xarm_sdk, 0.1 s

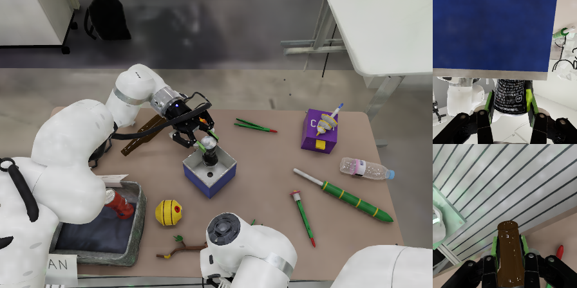R 145 -100 25, -15 -21 -96, 56 79 -26, 32. L 514 0 146, -70 -69 -17, 71 -71 0, 49. Camera 28 -5 952, 51 -2 -86, -2 -100 0
right.set_servo_cartesian([145.0, -99.9, 25.3, -164.7, -0.1, 144.6])
right.set_gripper_position(307)
left.set_servo_cartesian([513.8, 0.3, 146.4, 180.0, 80.0, 44.8])
left.set_gripper_position(476)

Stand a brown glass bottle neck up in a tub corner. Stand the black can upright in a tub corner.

right.set_servo_cartesian([144.9, -100.0, 25.3, -164.7, -0.1, 144.6])
right.set_gripper_position(0)
left.set_servo_cartesian([513.9, 0.3, 137.6, 178.7, 79.7, 43.5])
left.set_gripper_position(88)
